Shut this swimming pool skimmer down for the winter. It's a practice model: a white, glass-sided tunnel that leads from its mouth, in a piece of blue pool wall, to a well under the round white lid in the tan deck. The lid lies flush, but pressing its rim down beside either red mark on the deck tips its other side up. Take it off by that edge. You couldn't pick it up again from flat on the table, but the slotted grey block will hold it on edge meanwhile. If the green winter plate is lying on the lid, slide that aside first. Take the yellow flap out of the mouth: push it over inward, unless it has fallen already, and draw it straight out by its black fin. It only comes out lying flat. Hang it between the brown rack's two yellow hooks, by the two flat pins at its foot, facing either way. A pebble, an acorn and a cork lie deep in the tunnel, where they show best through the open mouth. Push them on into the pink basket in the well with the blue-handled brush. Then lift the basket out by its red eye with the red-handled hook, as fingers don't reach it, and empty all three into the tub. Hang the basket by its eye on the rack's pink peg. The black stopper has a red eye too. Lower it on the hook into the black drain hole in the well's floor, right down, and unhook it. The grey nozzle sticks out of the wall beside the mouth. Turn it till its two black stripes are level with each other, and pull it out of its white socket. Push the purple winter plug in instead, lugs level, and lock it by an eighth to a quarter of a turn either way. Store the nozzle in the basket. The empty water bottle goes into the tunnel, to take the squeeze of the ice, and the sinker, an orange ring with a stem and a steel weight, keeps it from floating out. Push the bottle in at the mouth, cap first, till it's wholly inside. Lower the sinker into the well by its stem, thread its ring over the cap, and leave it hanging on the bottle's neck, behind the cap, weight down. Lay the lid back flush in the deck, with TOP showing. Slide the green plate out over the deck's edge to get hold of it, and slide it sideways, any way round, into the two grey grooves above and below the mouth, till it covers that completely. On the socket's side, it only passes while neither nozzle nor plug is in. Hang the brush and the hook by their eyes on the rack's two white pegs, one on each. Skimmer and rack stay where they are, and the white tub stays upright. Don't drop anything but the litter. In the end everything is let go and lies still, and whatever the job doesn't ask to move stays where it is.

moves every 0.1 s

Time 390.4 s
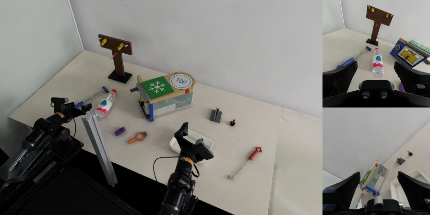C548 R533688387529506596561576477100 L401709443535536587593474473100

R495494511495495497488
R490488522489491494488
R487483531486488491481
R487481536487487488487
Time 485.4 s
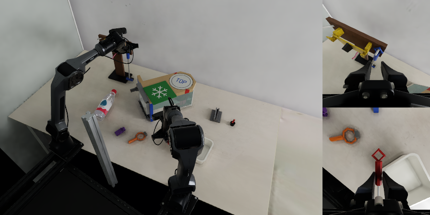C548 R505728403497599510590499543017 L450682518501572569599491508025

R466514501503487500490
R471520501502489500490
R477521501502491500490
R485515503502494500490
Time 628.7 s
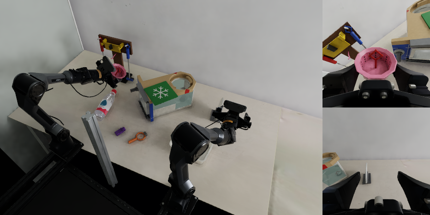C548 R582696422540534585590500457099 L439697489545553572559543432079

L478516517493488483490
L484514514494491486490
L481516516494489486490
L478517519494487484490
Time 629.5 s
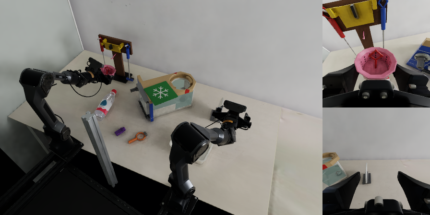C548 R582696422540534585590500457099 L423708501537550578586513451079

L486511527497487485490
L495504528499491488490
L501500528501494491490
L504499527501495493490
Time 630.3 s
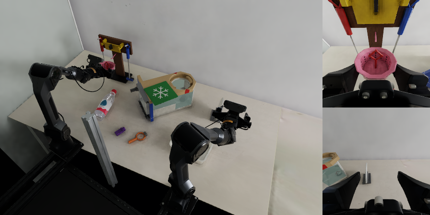C548 R582696422540534585590500457099 L421710514533548581592502461079

L505501512500499497490
L506502511
L506502510
L507502510
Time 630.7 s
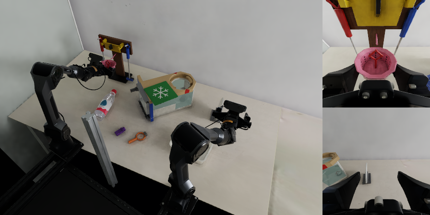C548 R582696422540534585590500457099 L422710517533548582592502462079

L506502507
L504502505
L503503503
L503503503
L503503503
L503502503
L503502503
L503502502
L503502502
L503502502
L503502502
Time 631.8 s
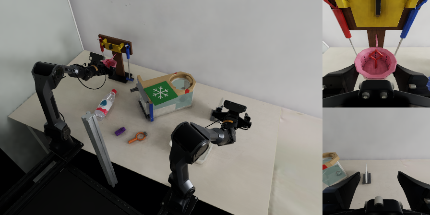C548 R582696422540534585590500457099 L423710518533548581592502462079

L503503502
L503502502
L502499502
L502498502
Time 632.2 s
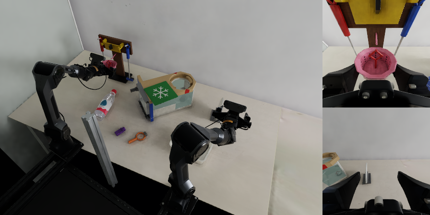C548 R582696422540534585590500457099 L423711518533549581592502462079

L502498502
L505495507
L508492512
L509492515
L508494515
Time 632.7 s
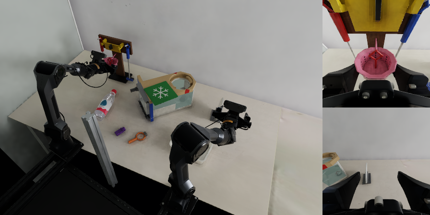C548 R582696422540534585590500457099 L425708522533547582592501462079

L507499513501500499490
L506502511
L504503507
L503503507502500498490
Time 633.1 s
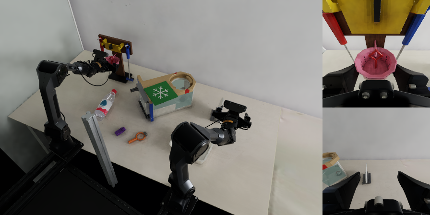C548 R582696422540534585590500457099 L426709525534547582592501461079

L503502508503500498490
L504502508503500498490
L503502507504500497490
L502502506506499496490
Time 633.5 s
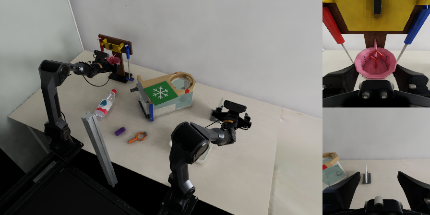C548 R582696422540534585590500457099 L427711527534545582592501461079

L502502505506499496490
L500502502504499498490
L500503500
L500502499501500499519
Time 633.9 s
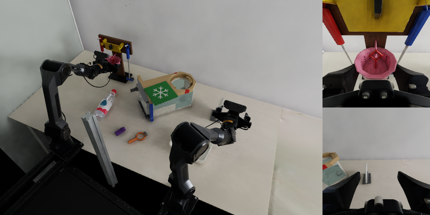C548 R582696422540534585590500457099 L427711528535541584592501462080

L500502499501500499519
L500502499501500499515
L500503499
L499504499
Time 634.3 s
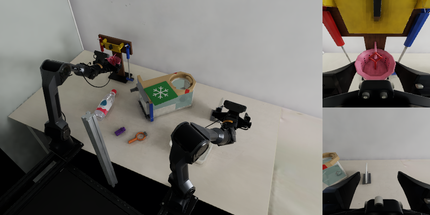C548 R582696422540534585590500457099 L428710528535540585592501461097

L499504499
L499505499
L499505499
L499504499
L499505499
L499505499
L499505499
L499505499
L499505499
L499504498
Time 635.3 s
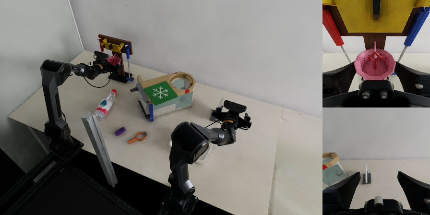C548 R582696422540534585590500457099 L428711528535540585592501461097

L499503499
hold
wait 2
L493494488
L486489476
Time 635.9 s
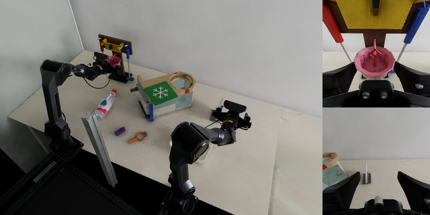C548 R582696422540534585590500457099 L427712525535541584592500461097

L483483468
L483477466
L492482463501504499484
L501489460500509500484
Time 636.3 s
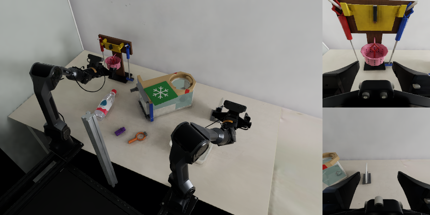C548 R582696422540534585590500457099 L423707513537541583591500460086

L505494466500510500492
L513499467500513501482
L519503467500517501483
L517502474500514501491
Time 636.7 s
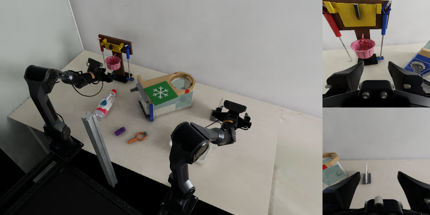C548 R582696422540534585590500457099 L428708502549542576584500446065

L520504473499517501484
L522506471498519502485
L517504478499514501493
L518505476498516501488
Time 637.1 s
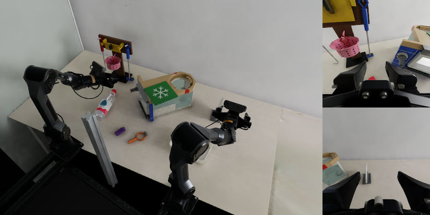C548 R582696422540534585590500457099 L434710494561544565573500431047

L520506474498518501488
L515504479497514501494
L514506479497514502500
L513507481497514502500
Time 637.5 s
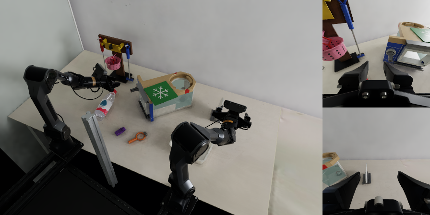C548 R582696422540534585590500457099 L440712487571546553560499420039

L514506482497514501500
L510503488498510501500
L508501491499508501500
L507501492499507501500
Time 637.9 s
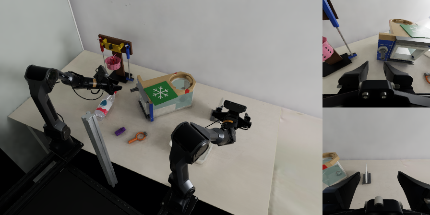C548 R582696422540534585590500457099 L444713482577548543550498413039

L507501492499507501500
L506502493499506501500
L506501494499506501500
L506501494499506501500
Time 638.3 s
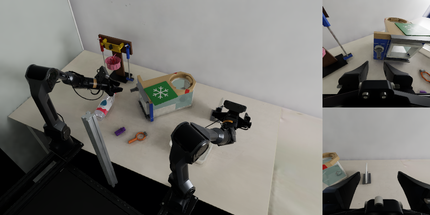C548 R582696422540534585590500457099 L445714479579549537544497410039

L507501493499506501500
L506501494499505501500
L504501497499503501500
L502500500
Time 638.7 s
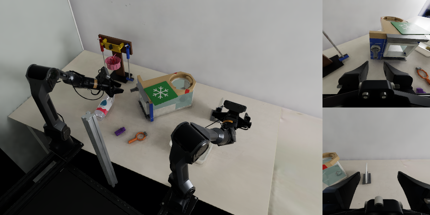C548 R582696422540534585590500457099 L447714477580550532540496408039

hold
hold
hold
L513507506
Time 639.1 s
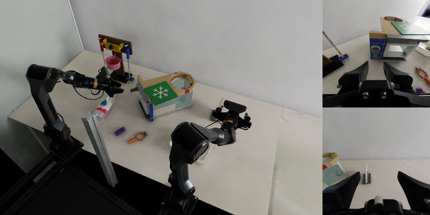C548 R582696422540534585590500457099 L448714477581550532539496408039

L522514510
L525517512501499500500
L518513512
L514510512502498501500
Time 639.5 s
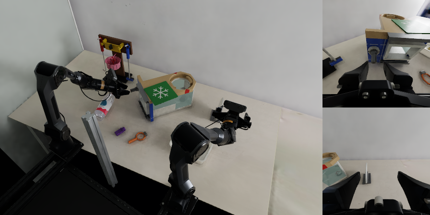C548 R582696422540534585590500457099 L455719479581550530538495408039

L512508511
L511508510
L508506508
L506505507
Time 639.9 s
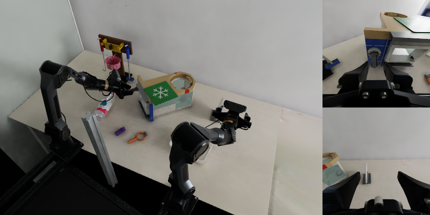C548 R582696422540534585590500457099 L459722481581550530537495407039

L505505507
L506505507
L506505507
L506504507
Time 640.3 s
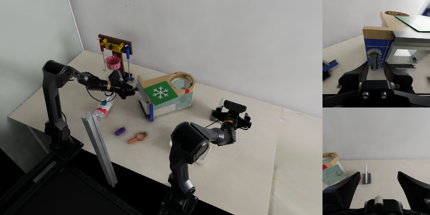C548 R582695422540534585590500457099 L462723482581550530538495407039

L503503506
L501502505
L499501504
L499501504501498501461
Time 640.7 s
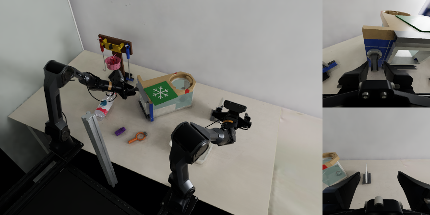C548 R582696422540534585590500457099 L462724483581550531538495408031

L499501504501498501461
L498501504501498501476
L500501500501500501483
L500501500501500501483
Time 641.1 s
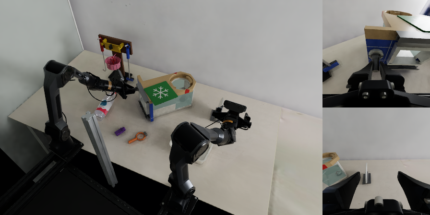C548 R582696422540534585590500457099 L462724484581550532539496408018

L500501500501500500483
hold
hold
hold
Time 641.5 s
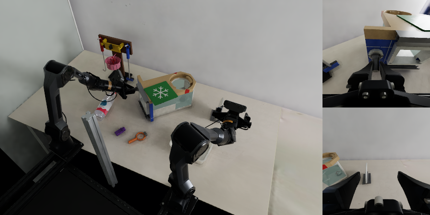C548 R582695422540534585590500457099 L462724484581550532538497408018

hold
L500500500507499503490
L500500500514499506490
L500500501520499508490
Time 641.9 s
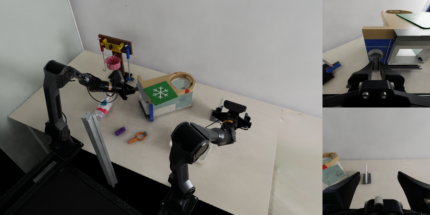C548 R582696422540534585590500457099 L462724484579549537539505408018

L499500502523499510490
L499499502524499511490
L499499502524499511490
L500499502523500511490
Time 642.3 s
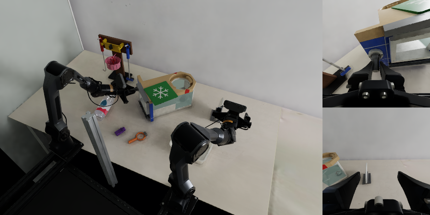C548 R582695422540534585590500457099 L462723484574546549538532413018

L499499501523499510490
L499499501523499510490
L499499501523499510490
L499499501523500510490
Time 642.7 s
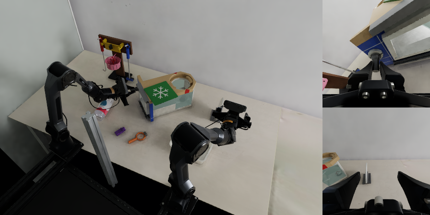C548 R582695422540534585590500457099 L462723484569540560533558425018

L500499501522500509490
L500500501515500506490
L500500500508500503490
hold
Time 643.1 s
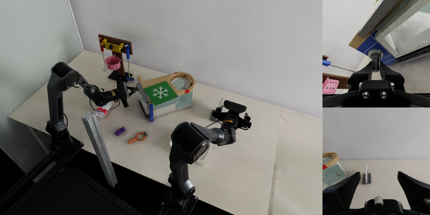C548 R582695422540534585590500457099 L462723484567534566528571435018

hold
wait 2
L498500499
L495500499
L493499499
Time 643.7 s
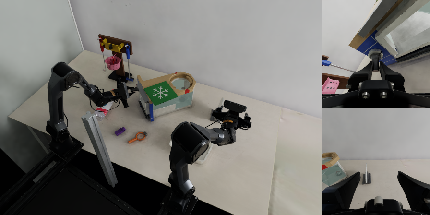C548 R582695422540534585590500457099 L461723484567534566528571436018

L492499497
L491500497
L491500496
L491499496
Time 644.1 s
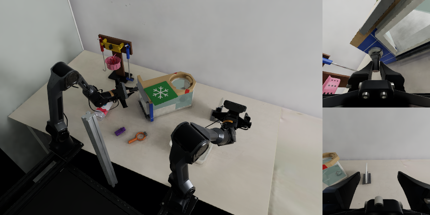C548 R582695422540534585590500457099 L460723484567533566528571436018

L490499496
L492499497
L495498498
L498495500
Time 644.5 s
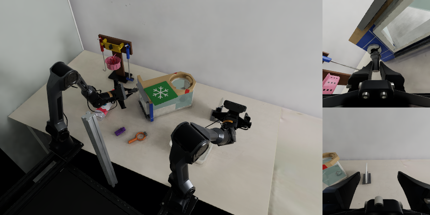C548 R582695422540534585590500457099 L458724483566535566527571435018

L498495500
L498494500
L498494500
L499495500
L498494500
L498494500
L499494500
L499495500
L499495500
L499494500
L486495495501500499490
L473495490501500500490
L467492493503501507490
L468489499506504514490
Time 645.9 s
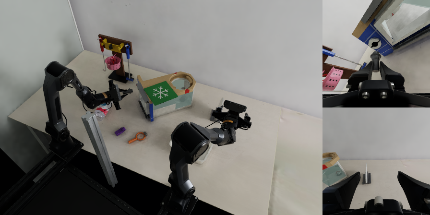C548 R582695422540534585590500457099 L450723481565537567525573436018

L476487506507505519490
L481490508507506522490
L485489511507505523490
L488487514507505523490
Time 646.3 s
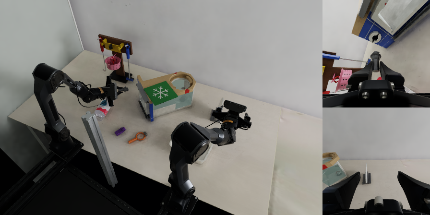C548 R582695422540534585590500457099 L444721483560547565502580440018

L489485516507505523490
L489484516507505523490
L489483515507505524490
L490483515507505524490
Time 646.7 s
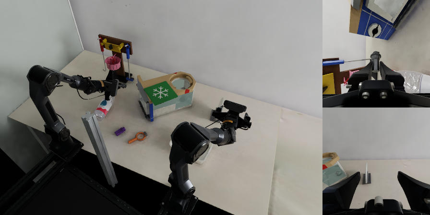C548 R582695422540534585590500457099 L442717488551557565477581446018

L489482515507505524490
L490481514507505523490
L489479514507505523490
L489478514507505524490
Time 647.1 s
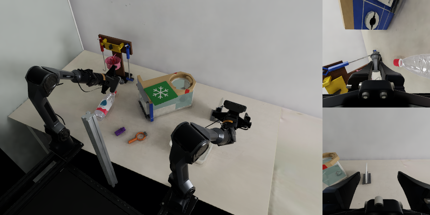C548 R582695422540534585590500457099 L439713493539564566454576453018

L488478515506505524490
L488478514506505524490
L488478514506505524490
L487479514505504524490
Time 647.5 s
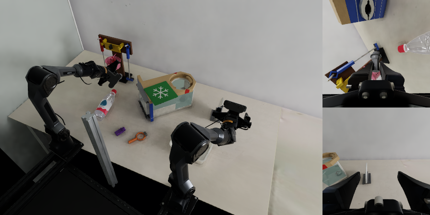C548 R582695422540534585590500457099 L437707498527568568434564462018

L487479514505504525490
L486480515505504525490
L486480515505504525490
L485480515505504525490
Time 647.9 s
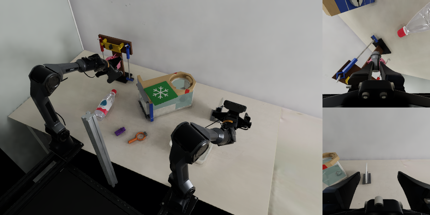C548 R582695422540534585590500457099 L434701503514570570417547469018

L485480516505504526490
L485480516505503526490
L485481518505503526490
L485481519505503526490
